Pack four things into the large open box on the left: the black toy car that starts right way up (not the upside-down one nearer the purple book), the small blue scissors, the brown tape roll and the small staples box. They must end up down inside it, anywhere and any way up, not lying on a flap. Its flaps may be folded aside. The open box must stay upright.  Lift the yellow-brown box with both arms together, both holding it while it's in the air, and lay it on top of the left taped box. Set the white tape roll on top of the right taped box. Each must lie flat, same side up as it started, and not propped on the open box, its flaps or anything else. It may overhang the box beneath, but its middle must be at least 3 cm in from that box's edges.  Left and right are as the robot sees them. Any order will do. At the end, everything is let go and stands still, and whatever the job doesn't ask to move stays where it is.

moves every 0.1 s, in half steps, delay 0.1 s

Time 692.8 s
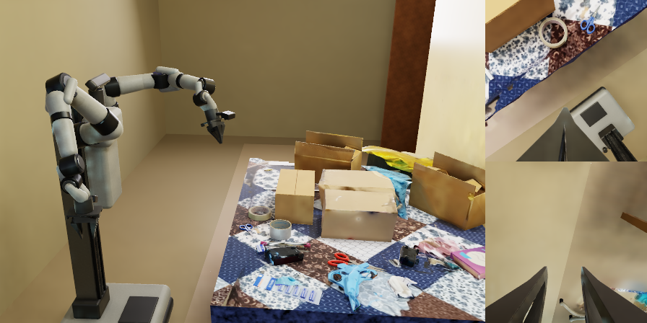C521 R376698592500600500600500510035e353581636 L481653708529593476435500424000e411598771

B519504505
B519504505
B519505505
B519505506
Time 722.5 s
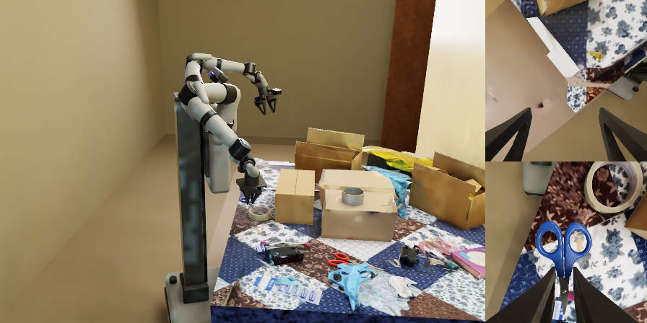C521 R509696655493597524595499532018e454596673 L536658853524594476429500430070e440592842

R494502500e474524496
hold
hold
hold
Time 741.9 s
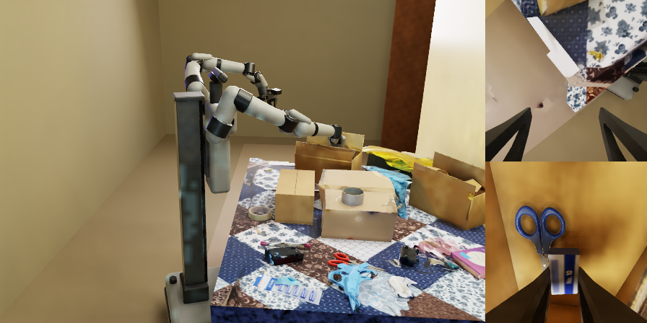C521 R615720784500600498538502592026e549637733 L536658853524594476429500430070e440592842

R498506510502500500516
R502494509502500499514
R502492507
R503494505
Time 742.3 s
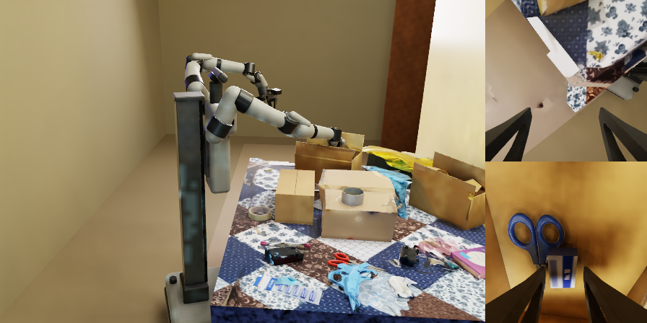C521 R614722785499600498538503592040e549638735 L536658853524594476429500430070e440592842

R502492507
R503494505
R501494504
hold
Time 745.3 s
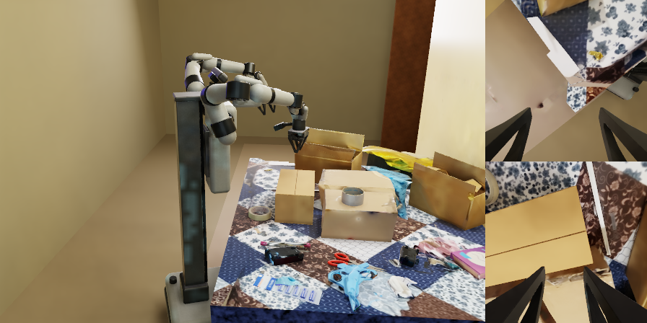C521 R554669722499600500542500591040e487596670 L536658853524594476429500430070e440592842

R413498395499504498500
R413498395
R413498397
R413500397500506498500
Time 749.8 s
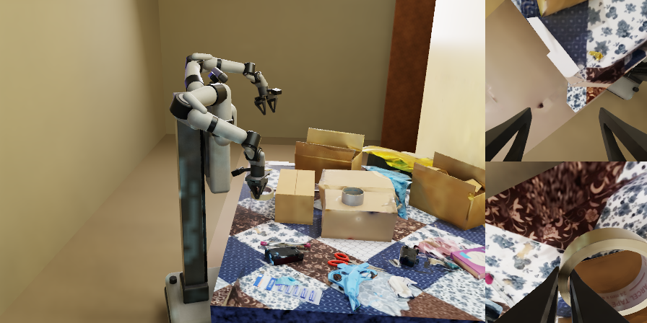C521 R515699679500600499546501589011e446605672 L536658853524594476429500430070e440592842

R500486498
R496500501
hold
hold
hold
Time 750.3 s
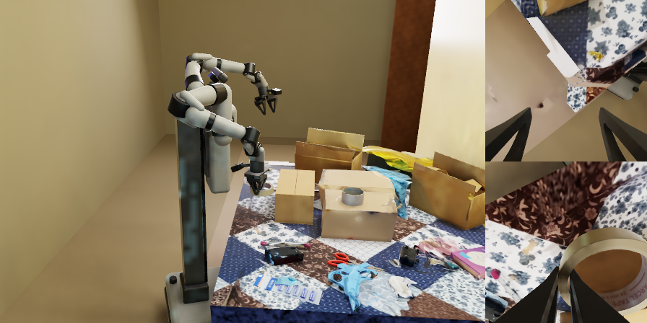C521 R516697678501600498547501588011e444604673 L536658853524594476429500430070e440592842

hold
hold
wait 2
R500464500
R500428500
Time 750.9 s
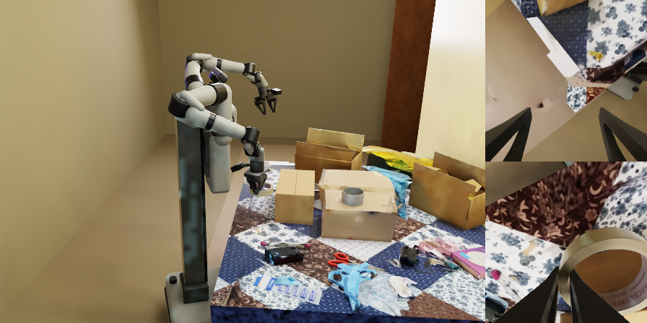C521 R514695679499600500547501588011e444603674 L536658853524594476429500430070e440592842

R537412518
R561422542
R589444566500496502490
R597466574
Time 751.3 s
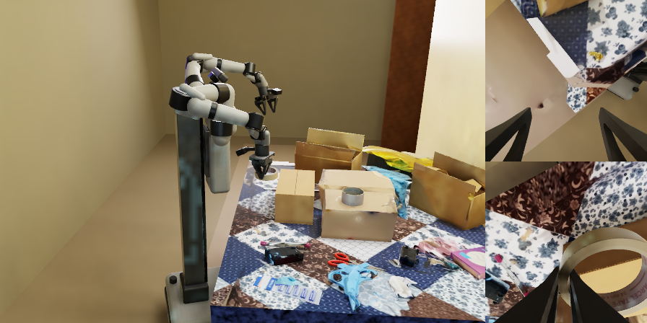C521 R526679685500600499549501587011e450599673 L537658853524594476429500430070e440592842

R601480581500494502490e611498451
R606482580500492500490e618506457
R610478581500492498490
R609476585500494498490
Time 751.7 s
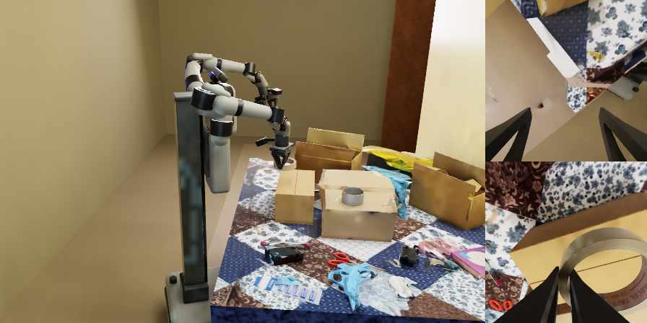C521 R546675701499600499546501589011e472598666 L537658853524594476429500430070e440592842

R599482589
R596484594500496500490
R592482601
R589484605500494498490
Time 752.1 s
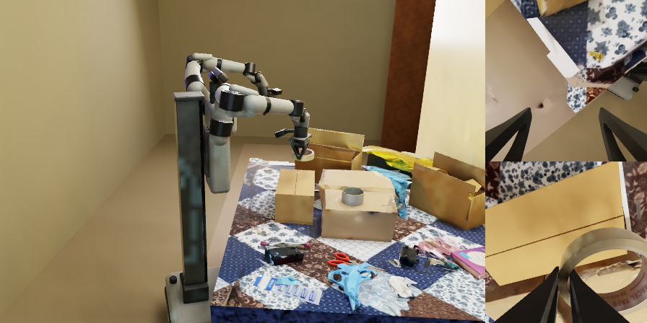C521 R568671721499600499545501589011e500601667 L537658853524594476429500430070e440592842

R582486607500494498490
R582484611
R579484614502494500490
R578484616502494500490
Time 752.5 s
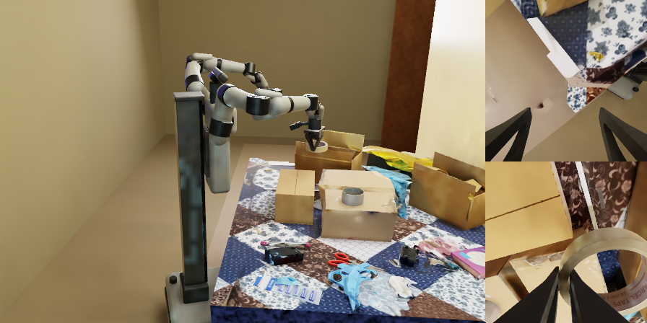C521 R583668739500600499543501590011e520605675 L537658853524594476429500430070e440592842

R578484616e592516593
R578484616e582510607
R580476619501494496490
R577478620500492498490
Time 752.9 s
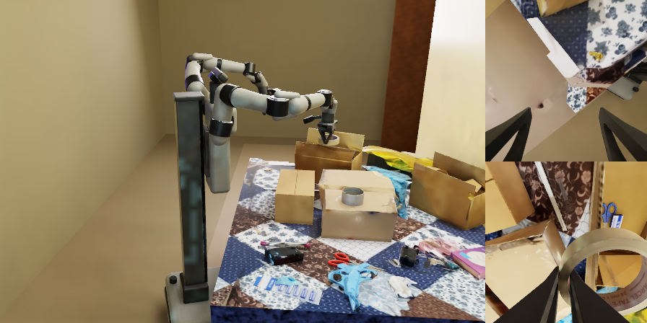C521 R599667760499600499543502590011e538610693 L537658853524594476429500430070e440592842

R565514603502494499490
R547560584e534522603
R521598549e516520566
R509604521
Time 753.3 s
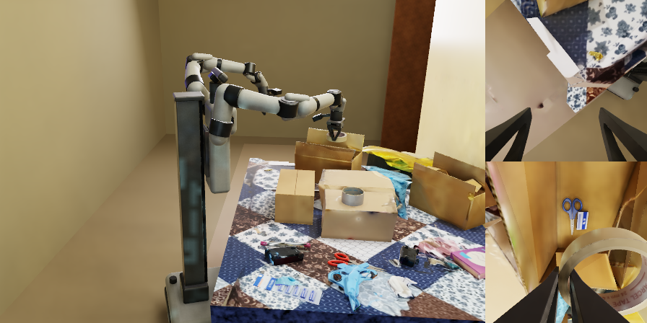C521 R609677776498600499540502592011e546617710 L537658853524594476429500430070e440592842

R503602511
R505612505
R506616508
R507608520
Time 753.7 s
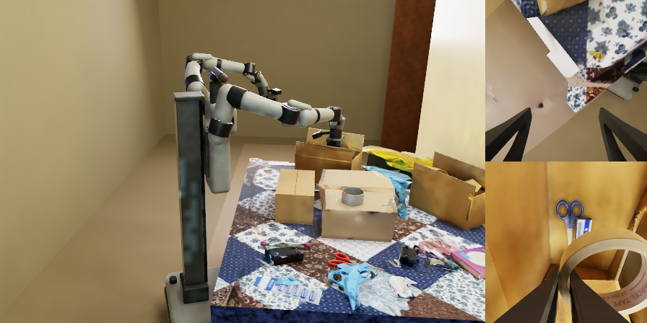C521 R611698776499600499540501591011e548625715 L536658853524594476429500430070e440592842

R504584526e506538541
R501566521
R505544514
R504540509
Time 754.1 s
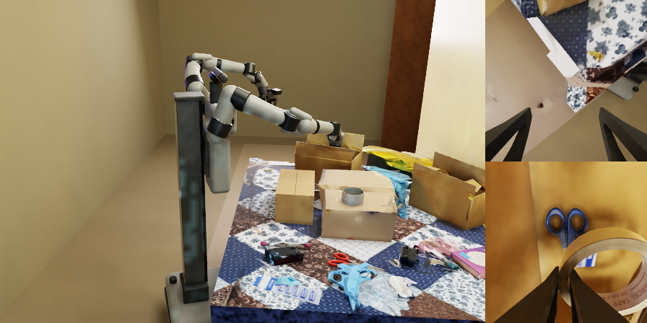C521 R611714778498600498540502592011e550633720 L536658853524594476429500430070e440592842

R504522507502498499522
R504504507502500499522
R506492510503500497518
R506490508
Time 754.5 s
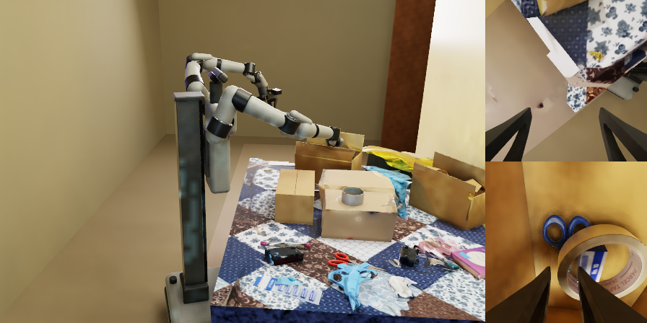C521 R610718778498600498539503592030e550635722 L536658853524594476429500430070e440592842

R507492506
R509490506
R506494501
R506494501
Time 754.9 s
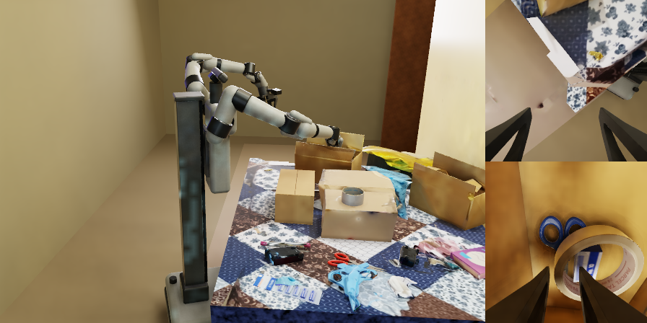C521 R610718779499600499539501592030e550635722 L536658853524594476429500430070e440592842

R504496501
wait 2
R499462496
R498426491
R497386487
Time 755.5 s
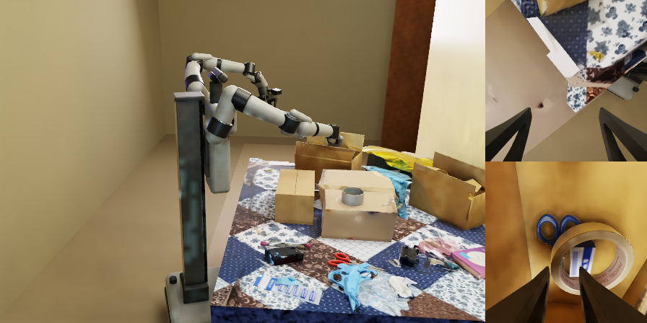C521 R610710781499600502538498592030e549631720 L536658853524594476429500430070e440592842

R501374471
R500370475
R500366485
R491368485
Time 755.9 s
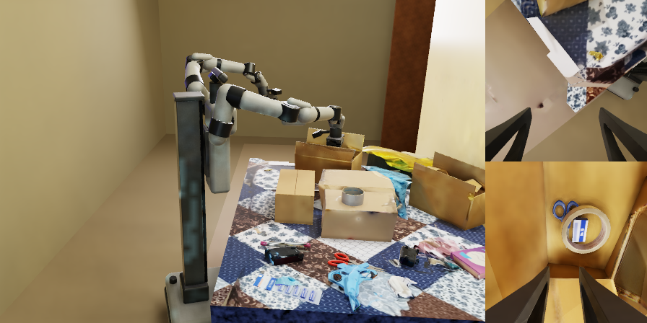C521 R610685777499600500540500592030e547618714 L536658853524594476429500430070e440592842

R486368480
R465416442498520501540e455418449
R448460411498542501540e435416422
R441490384498552500540
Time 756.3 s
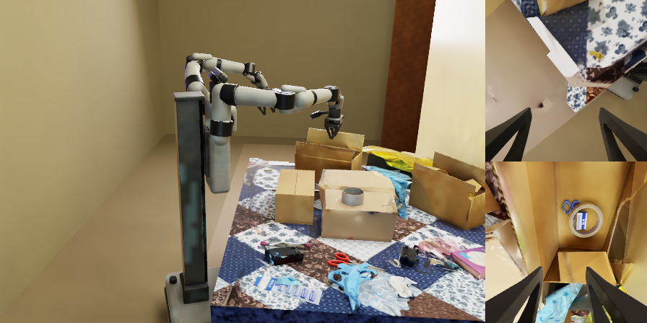C521 R603667770499600500551500586064e539605705 L536658853524594476429500430070e440592842

R439498375500552498525
R433502376500550500513
R432504379500550500500
R431504383500550500500
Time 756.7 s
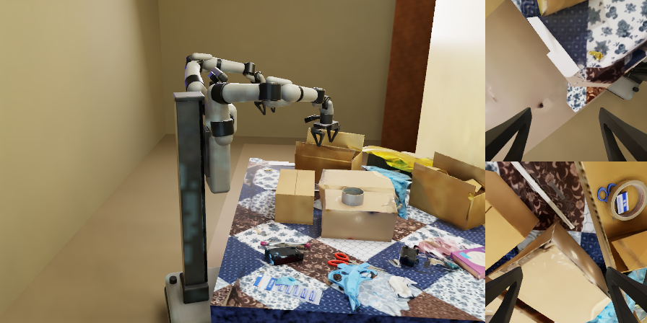C521 R590668746500600500578500562088e523595688 L536658853524594476429500430070e440592842

R431506383502550500500
R431506383502550500500
R428506385502552500500
R428506387502552500500
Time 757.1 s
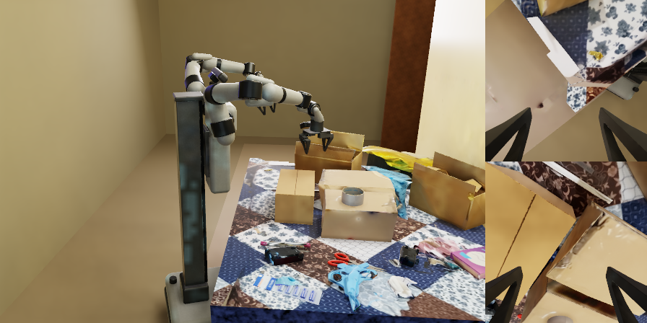C521 R577670722500600500595500531088e503593676 L536658853524594476429500430070e440592842

R428508387502550500500
R428510387502550500500
R427508389502550500500
R427508389502550500500
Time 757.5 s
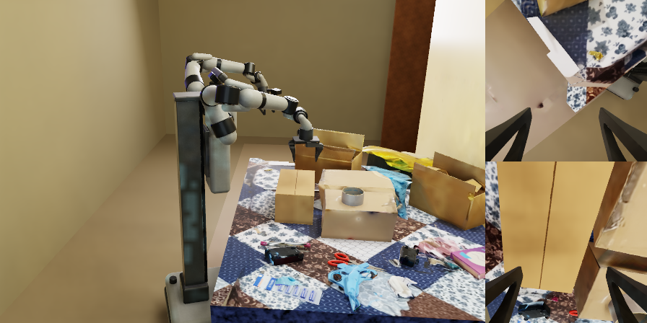C521 R563672698501600500600499496088e482597668 L536658853524594476429500430070e440592842

R425510390501550502500
R423512390501550502500
R422512392502550500500
R422512392504550501500
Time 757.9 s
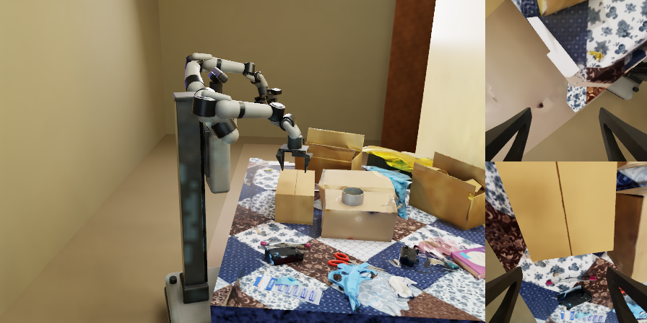C521 R549673674502600498592498461088e463606664 L536658853524594476429500430070e440592842

R423514396505550503500
R423516396503550503500
R422516392504552501500
R422514392504552501500e455500522
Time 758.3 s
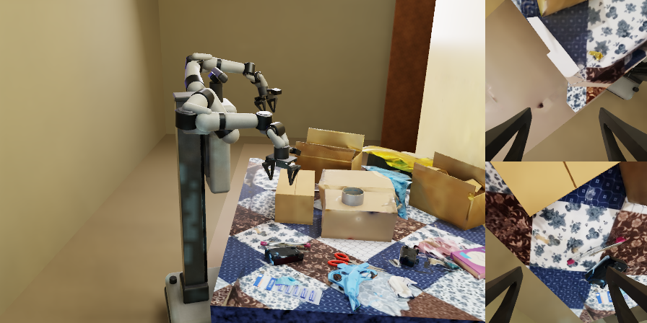C521 R535676652501600499573498431088e449615666 L536658853524594476429500430070e440592842

R420516391503550503500e470484521
R418524392503550505500
R421524395503552503500
R432526404503554503500
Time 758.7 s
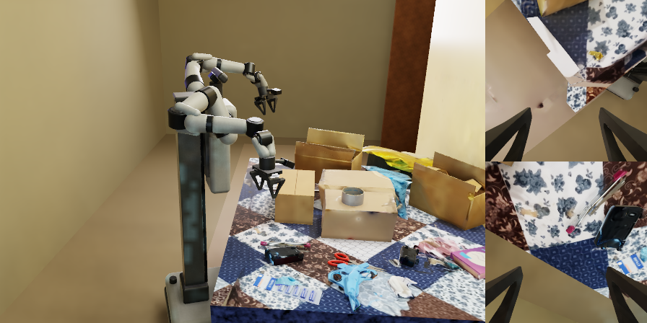C521 R520678628501600499543499410088e443616668 L536658853524594476429500430070e440592842

R443528417504552501500
R456562437502534500500
R471588451500516500500e522510487
R486592480502506500500e524508487
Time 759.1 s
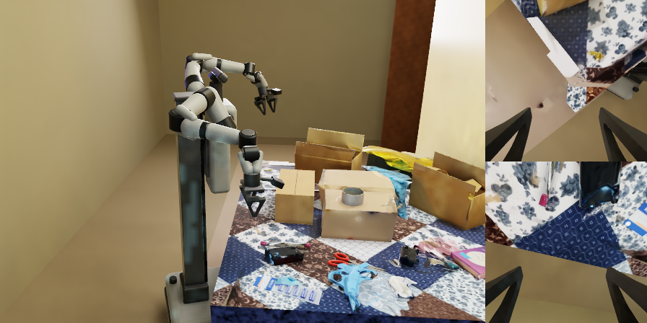C521 R508691613500600500516500401088e445618667 L536658853524594476429500430070e440592842

R501574494500504500500
R515538506
R512504501
R511492499
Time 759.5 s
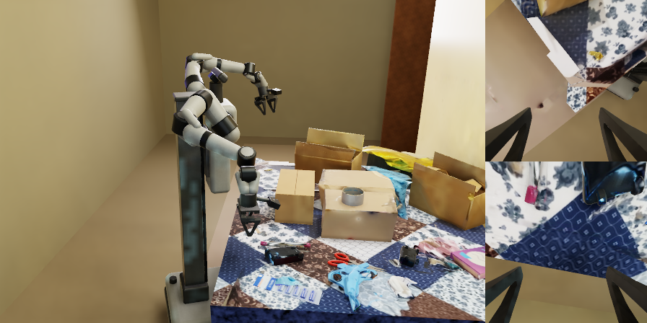C521 R507701612499600500513500401088e448620666 L536658853524594476429500430070e440592842

R506498501
R503500503
hold
hold
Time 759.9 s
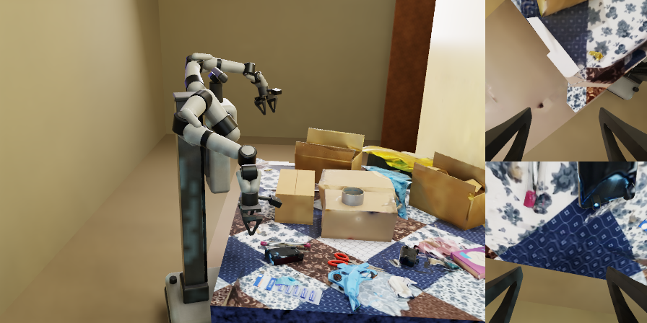C521 R508701612500600500514500401088e448620665 L536658853524594476429500430070e440592842

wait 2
B500496505
B500491511
B500487515
B500484517
B500483518
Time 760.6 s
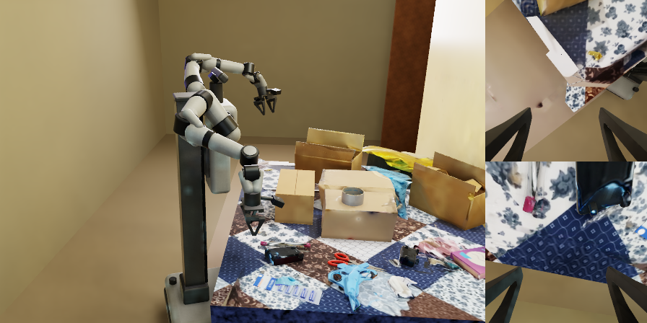C521 R512701611500600500516500401088e450620663 L535658852525594476430500428070e439592839

B500483518
B500483518
B500483518
B499483518
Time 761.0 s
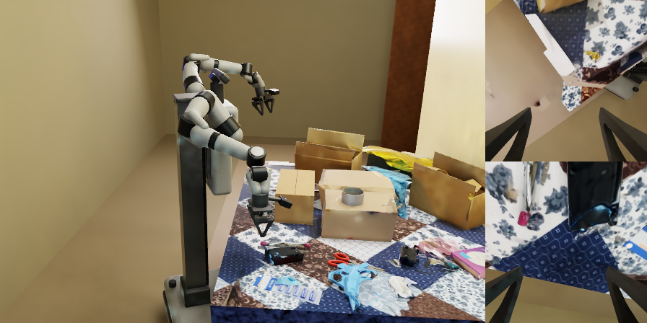C521 R518701608500600500520500402088e455620658 L532658850526594477433500426070e436592834

B499483518
B499484518
B500484518
B500484518
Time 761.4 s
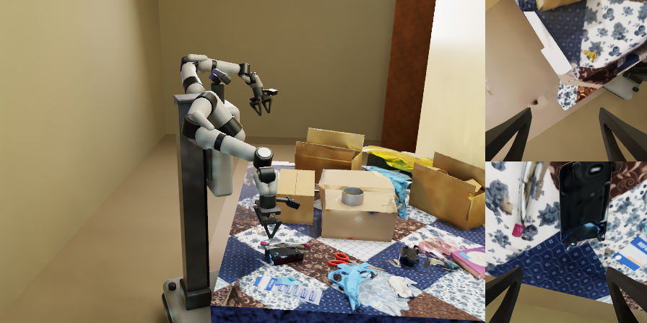C521 R525701606500600500524500403088e459620654 L529658849527594478436500423070e434592829

B500483518
B500483518
B500483518
B500483518
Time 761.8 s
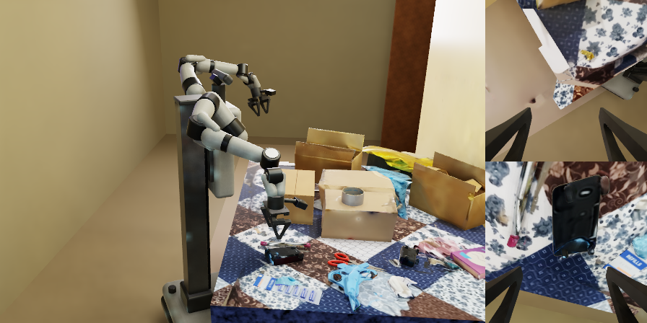C521 R532701604500600500528500404088e465620649 L527658847528594479439500421070e433592823

B500483518
B500487512
B500492507
hold
